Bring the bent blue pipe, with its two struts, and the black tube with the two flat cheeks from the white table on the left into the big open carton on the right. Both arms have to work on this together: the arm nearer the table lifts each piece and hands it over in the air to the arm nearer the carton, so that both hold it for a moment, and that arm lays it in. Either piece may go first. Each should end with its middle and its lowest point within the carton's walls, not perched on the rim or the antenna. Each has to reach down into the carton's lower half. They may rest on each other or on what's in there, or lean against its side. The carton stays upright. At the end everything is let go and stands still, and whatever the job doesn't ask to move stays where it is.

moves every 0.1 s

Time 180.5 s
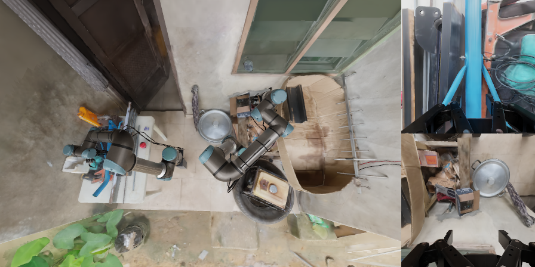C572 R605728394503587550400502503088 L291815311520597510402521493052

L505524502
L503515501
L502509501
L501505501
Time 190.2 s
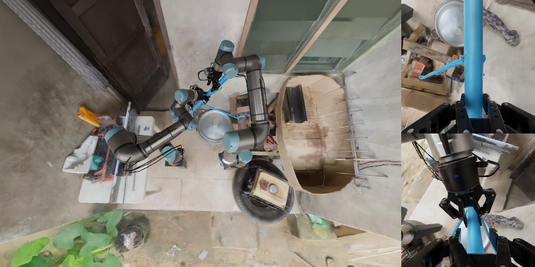C572 R518718410476596489461501592058 L514736409555569547448485584036

R511551504
R508541503
R506532502
R504521501
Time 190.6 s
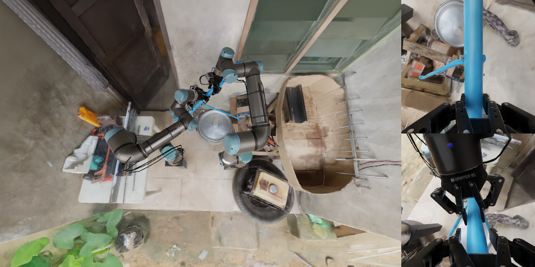C572 R520729411476596488461502592058 L514736409555570547448485584036

R502512501
R501506500
R501503500
hold
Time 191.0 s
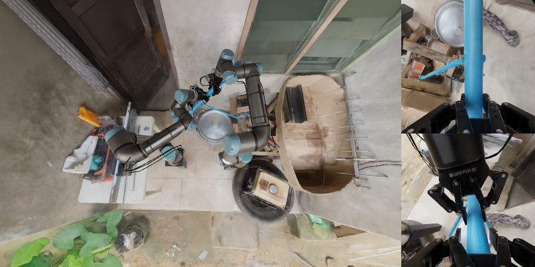C572 R520731411476596488461502592058 L514736409555570547448485584036

hold
R500500501500500501460
R500500501500500501460
R500500501500500501460
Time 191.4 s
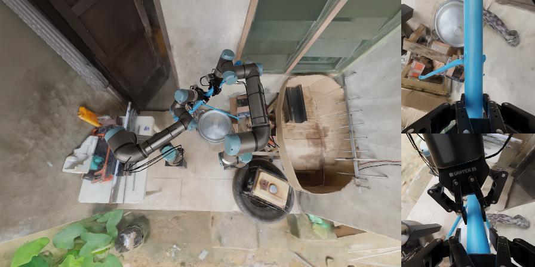C572 R520731411475596488461501592055 L514736409555570547448485584036

hold
R500500500500500500460
R500500499499500500463
R500500499499500500463
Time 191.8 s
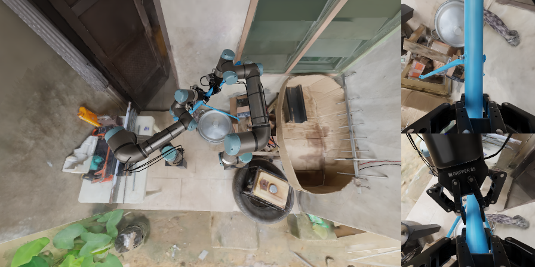C572 R520731411475596489461501592038 L514736408555570546448485584037

R500500499499500500463
hold
hold
L500500500501500500519
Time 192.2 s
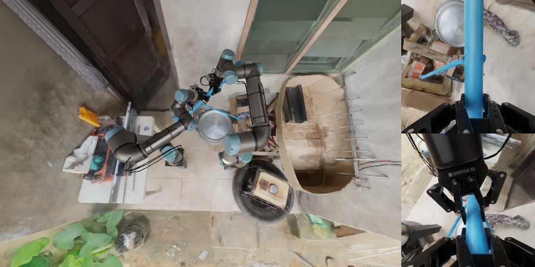C572 R520731411475596488461501592038 L514736408555570546448485584037

L500500500501500500519
L500500500501500500519
L500500500500500500519
L497498497500500500514
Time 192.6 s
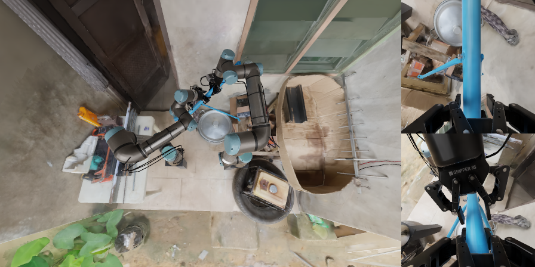C572 R521731411475596487461502592038 L514736409555569547447485584055

L495496495
R503497500501500499490 L487486488
R508494500 L480477483
R520486499502500497490 L465467475498499501500
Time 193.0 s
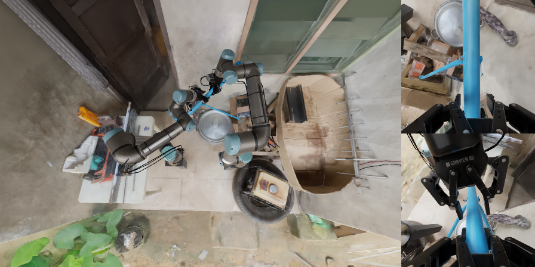C572 R521731411475596488461502592038 L511733406555569547447485584055

R531479498503499495490 L451460470497498501500
R549468496504498492490 L431469470494494503500
R562460495505498490490 L414480473491491504500
R577454493506497489490 L402494477489488505500
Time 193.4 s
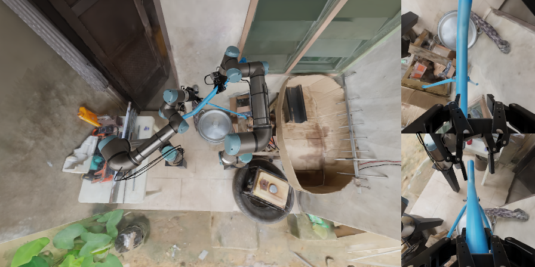C572 R531725410481598490460501592038 L496725400552572546444487582055

R587450490507496488490 L394504481487486506500
R595450488507495488490 L391510482486484507500
R599450485507494488490 L389513482486484507500
R603454482506492489490 L389516480485483507500
